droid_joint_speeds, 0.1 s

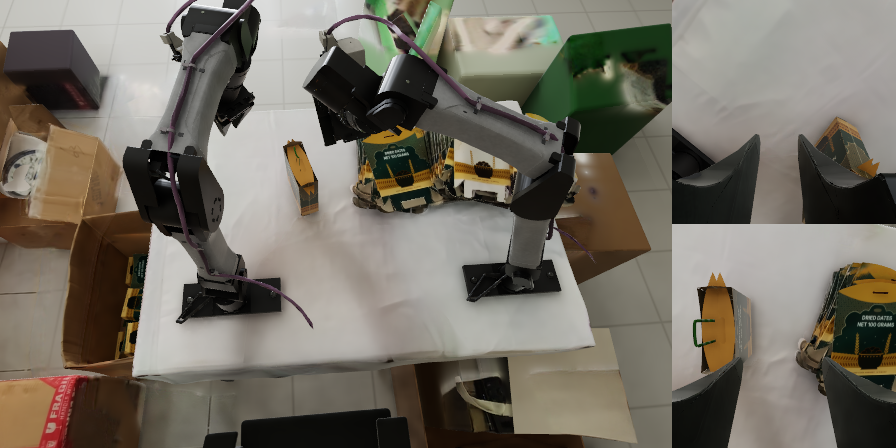R joints 66 111 121 -69 33 41, 248 62 260, 68 18 -71, 26 -96 1, 60. L joints -13 93 98 -86 -24 -54, 294 286 221, 23 37 -90, 70 -71 -11, 28. Camera -225 132 872, 41 -6 -91, -8 -100 3

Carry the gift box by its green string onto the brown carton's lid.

[0.14, 0.56, 0.51, 0.09, 0.09, 0.00, 0.33, 0.24, 0.07, 0.01, 0.04, -0.05, -0.01, 0.68]
